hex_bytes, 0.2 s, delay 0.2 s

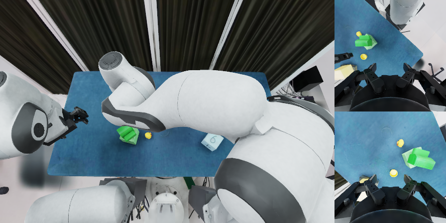R -164 703 312, -1 100 3, -62 1 -79, 85. L -352 605 168, 0 100 0, -79 0 -62, 85. Camera 851, 0 93 37, 100 0 0

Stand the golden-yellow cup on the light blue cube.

79E8218C27FA80D7FB00B800800800800800800016
